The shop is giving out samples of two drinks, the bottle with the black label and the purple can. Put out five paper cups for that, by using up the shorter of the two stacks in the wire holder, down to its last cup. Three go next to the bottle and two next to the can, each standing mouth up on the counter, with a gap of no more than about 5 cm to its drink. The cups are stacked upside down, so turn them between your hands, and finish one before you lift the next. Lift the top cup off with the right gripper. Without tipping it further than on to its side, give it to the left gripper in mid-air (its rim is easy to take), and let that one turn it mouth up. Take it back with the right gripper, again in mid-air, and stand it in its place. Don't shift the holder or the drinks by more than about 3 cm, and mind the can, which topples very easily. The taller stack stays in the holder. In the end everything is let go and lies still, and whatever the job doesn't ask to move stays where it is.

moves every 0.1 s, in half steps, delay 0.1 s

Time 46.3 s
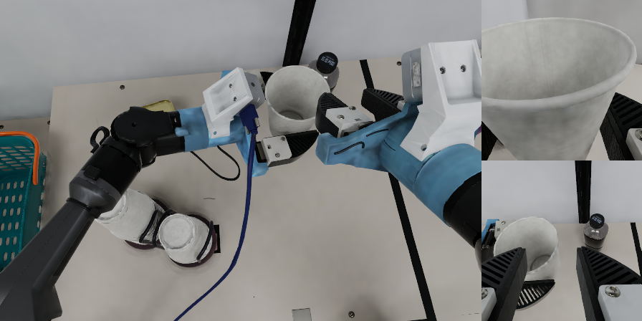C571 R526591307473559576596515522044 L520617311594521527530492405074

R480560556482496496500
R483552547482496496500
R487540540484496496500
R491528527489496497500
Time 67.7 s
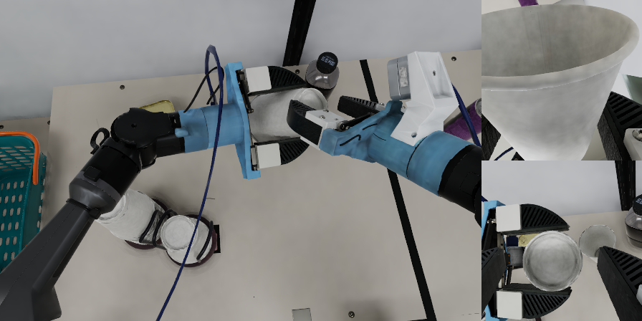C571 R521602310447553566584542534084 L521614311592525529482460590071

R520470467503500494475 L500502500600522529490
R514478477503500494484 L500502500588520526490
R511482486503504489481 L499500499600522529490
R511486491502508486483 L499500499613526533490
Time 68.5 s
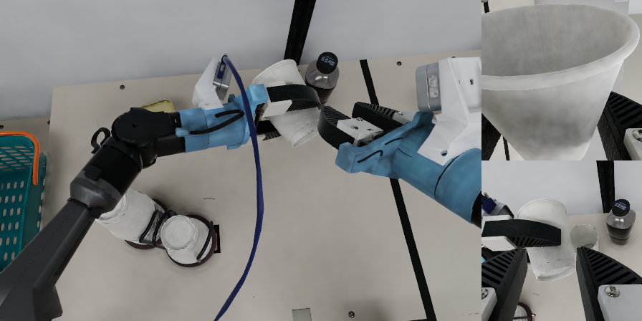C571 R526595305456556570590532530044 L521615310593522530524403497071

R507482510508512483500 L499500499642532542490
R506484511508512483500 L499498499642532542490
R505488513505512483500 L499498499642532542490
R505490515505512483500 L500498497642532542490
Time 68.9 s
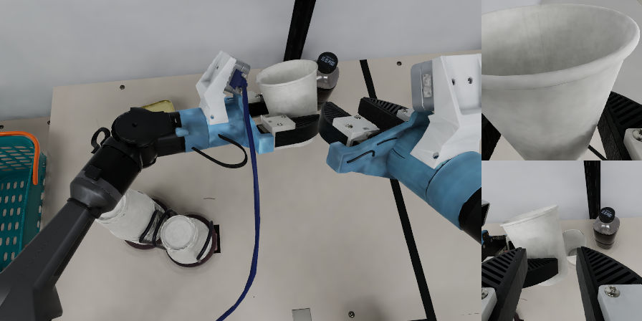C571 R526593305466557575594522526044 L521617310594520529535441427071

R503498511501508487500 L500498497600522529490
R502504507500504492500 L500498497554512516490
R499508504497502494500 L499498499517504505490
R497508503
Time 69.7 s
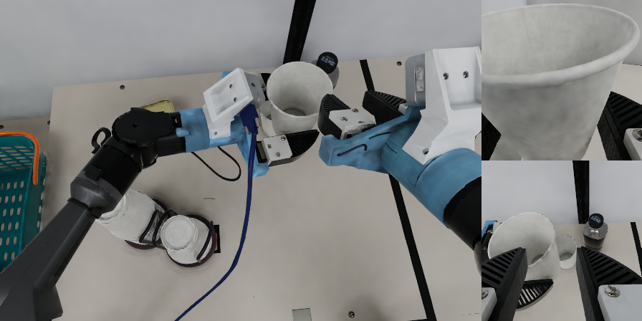C571 R527591306473557578596516522044 L521617311594520527530491405071

R497506503
R497506503
R497506503
R497506503
R497506503
R497506503
R499504501
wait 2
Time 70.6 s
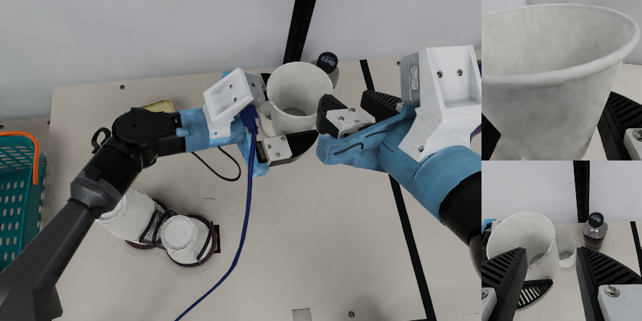C571 R527592307473558577596515522044 L521617311594520527530492405071

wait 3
R496502513493498499500
R491502527486498498500
R484524543484496496500
R480546553484496496500
R485546541489496497500
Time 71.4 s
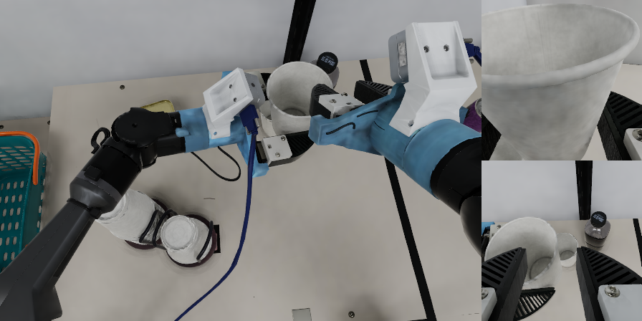C571 R525594312473563573596515522044 L521617311594520527530492405071

R487538537489496497500
R488526533490496499500
R489516529494496500500
R493516519
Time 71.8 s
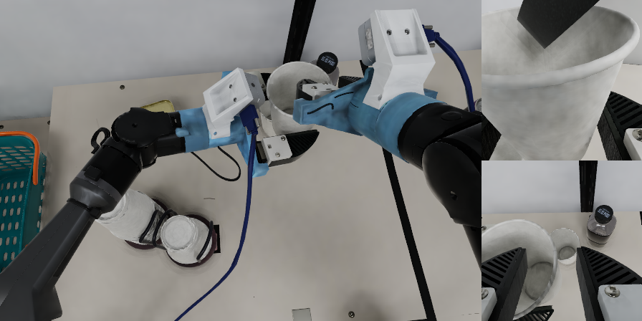C571 R522601318474569568596515522044 L521617311594520527530492405071

R497508509499498499460
R500502506500500500460
R500498503501500501469
R500496503501500501488
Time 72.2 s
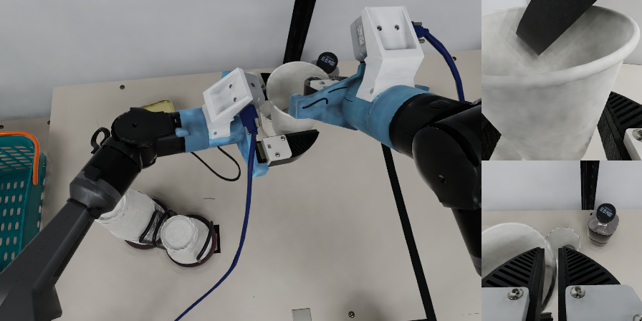C571 R522603319474570566596515522009 L521617311594520528530492405071

R499496501501498501493
R499496501501498501493
R497496500501498501493
R497496500 L501502499500500500525
R497496500 L501502499500500500525
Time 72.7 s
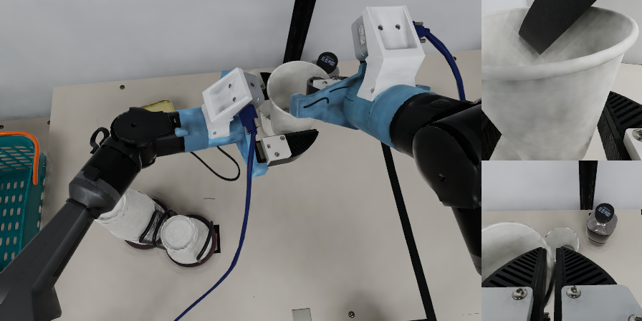C571 R522603320474570566596515522007 L520617311594520528530492405074

R497496500 L501502499500500500517
R497496500
R497496500
R497496500
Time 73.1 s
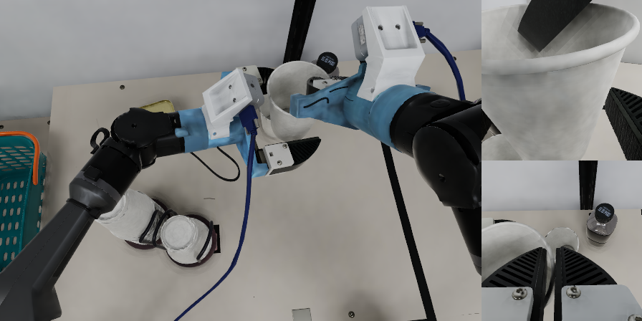C571 R522603320474570566596515522007 L520618311594521528530492405094

R497496500
R497496500 L473490491
R499496501 L444484483
R499496501 L430480480
R519518507501504501493 L418478488
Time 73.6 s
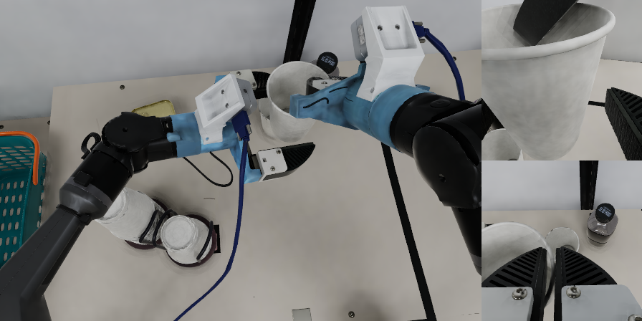C571 R522604320474570566596515522007 L516617308594521527529492405094

R537540510501510501493 L413478489
R548554513501514501493 L419482489499498499500
R554556516503514500493 L421482505500492500500
R558554517504516501493 L421484522499486501500
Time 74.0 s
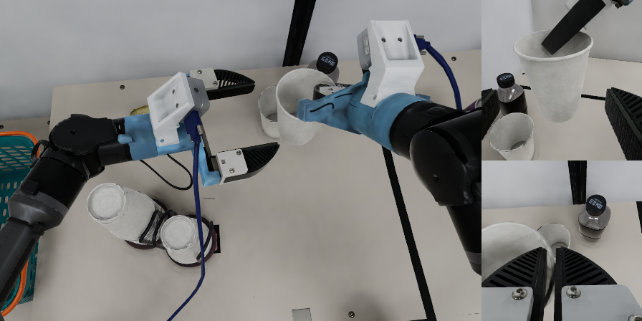C571 R527611321477572566597515517007 L503612306594520529531492405094

R557548516507516501493 L424486530499482501500
R556550514507516501493 L425488541497478503500
R557550516506516503493 L426490548497476503500
R557548516504516501493 L431490553497476503500
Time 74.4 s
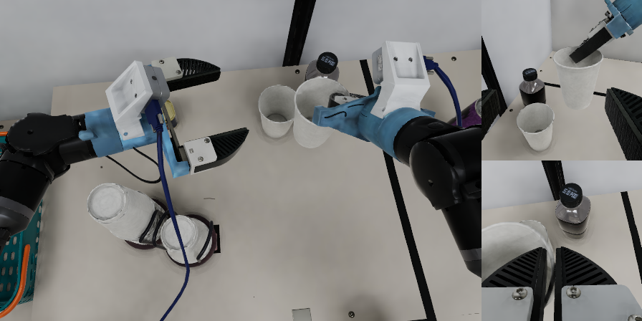C571 R536622323483571568598515509007 L492609311591520537539493408094

R557550516504516501493 L426486560499472501500
R553552514504514501493 L427482563499472501500
R550552514504512501493 L429482560499474501500
R536536512504508501493 L447488544499480501500
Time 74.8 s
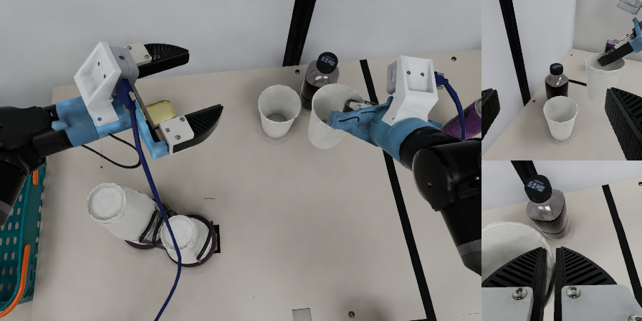C571 R545631325489571570599515500007 L481607319585521548550492414094

R527534509503506500493 L468496528499488501500
R523532508503506500493 L483504517499492501500
R523532508503506500493 L489504514
R521530507 L492504512
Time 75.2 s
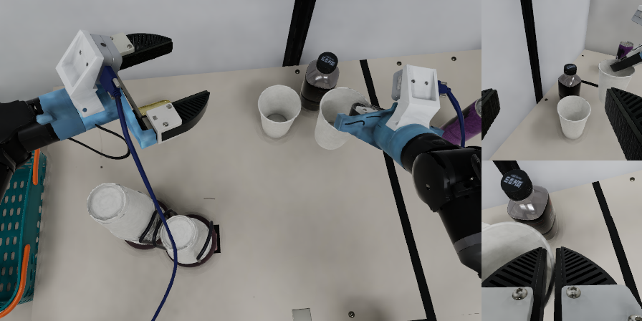C571 R550636327491570571599515497007 L477606321583521552554492416094

R520524505 L492504512
R517520505501504501493 L492504512
R516518504 L492504512
R513518504 L492504512
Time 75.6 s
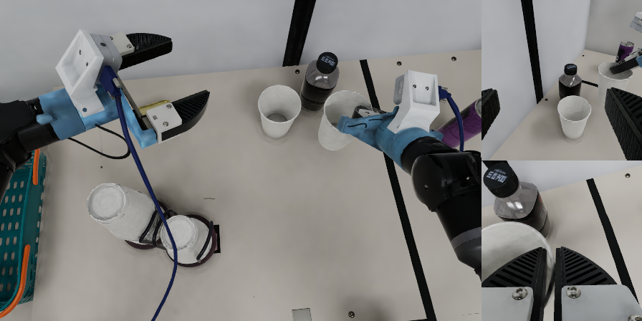C571 R552640327493570571599515495007 L477606322583521552555492417094

R514518502 L492504512
R511516503500504500493 L492504512
R510512501 L492504512
R507506501 L493504510
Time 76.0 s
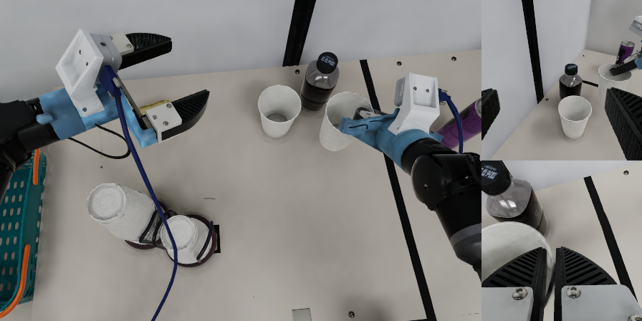C571 R554642328493570571599516494007 L477606322582521553555493417094

R506504500 L496502507
R503504500 L496504504
R503504500 L496504504
R503504500 L497504503
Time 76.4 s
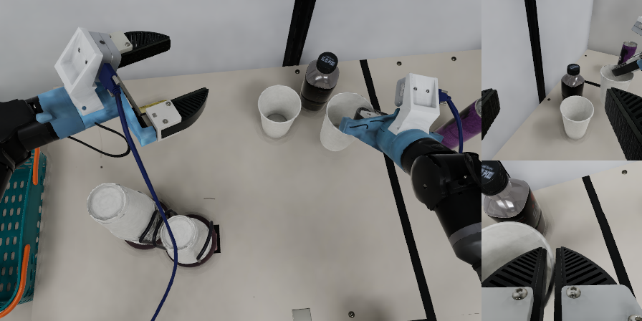C571 R554643328494570571599515494007 L477605322582521553556493417094

R503504500 L497504503
R503504500 L497504503
R503504500 L497504503
R503504500 L497504503
L499504501
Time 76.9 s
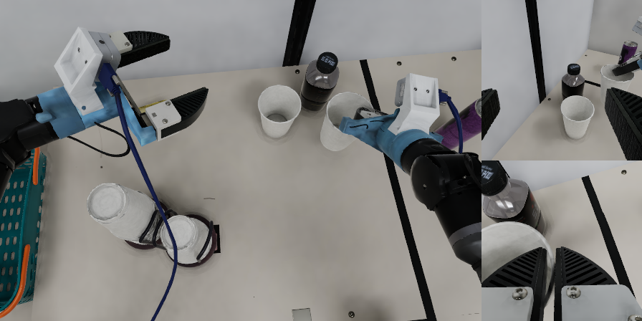C571 R554643328494570571599516493007 L477606323582521554556493418094

hold
hold
hold
hold
hold
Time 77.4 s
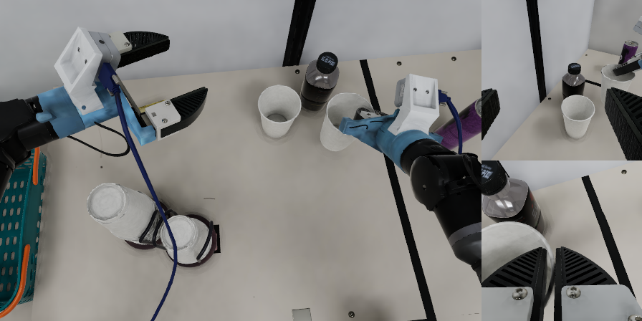C571 R554643328494570571599516493007 L476606323582522554556493418094

hold
hold
R500526514
R499552527
R498570537
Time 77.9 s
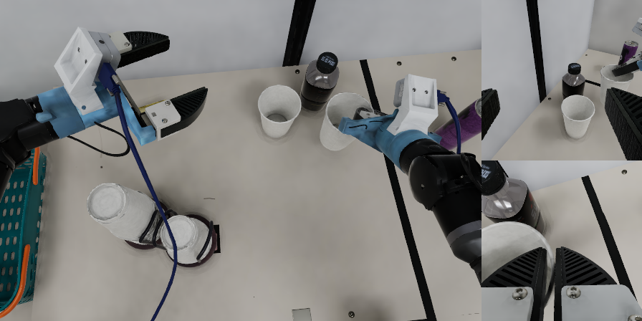C571 R554645329494570571599516493007 L476606323582522554556493418094

R498564534
R496552530
R496532521
R498518514
